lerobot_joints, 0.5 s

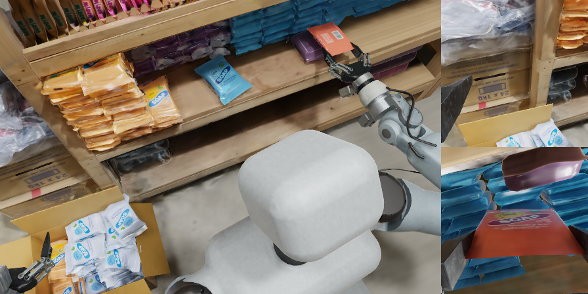R joints -144 40 94 131 -97 -15 -3, 420 -464 644, 100 -3 6, 2 98 17, 91. L joints 129 -53 -124 -119 -67 32 56, 300 455 686, 89 -37 -26, -39 -92 -2, 101. Camera -57 180 1458, 39 -22 -90, -49 -87 0
{"right_j1.pos": -143.7, "right_j2.pos": 40.1, "right_j3.pos": 93.8, "right_j4.pos": 131.4, "right_j5.pos": -96.9, "right_j6.pos": -15.4, "right_j7.pos": -3.5, "right_grip.pos": 89, "left_j1.pos": 129.4, "left_j2.pos": -53.3, "left_j3.pos": -123.9, "left_j4.pos": -119.4, "left_j5.pos": -67.4, "left_j6.pos": 31.9, "left_j7.pos": 55.8, "left_grip.pos": 100}

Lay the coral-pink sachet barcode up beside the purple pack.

{"right_j1.pos": -145.8, "right_j2.pos": 36.5, "right_j3.pos": 102.2, "right_j4.pos": 121.5, "right_j5.pos": -96.1, "right_j6.pos": -4.8, "right_j7.pos": -0.8, "right_grip.pos": 50, "left_j1.pos": 129.4, "left_j2.pos": -53.3, "left_j3.pos": -123.9, "left_j4.pos": -119.4, "left_j5.pos": -67.4, "left_j6.pos": 31.9, "left_j7.pos": 55.8, "left_grip.pos": 100}
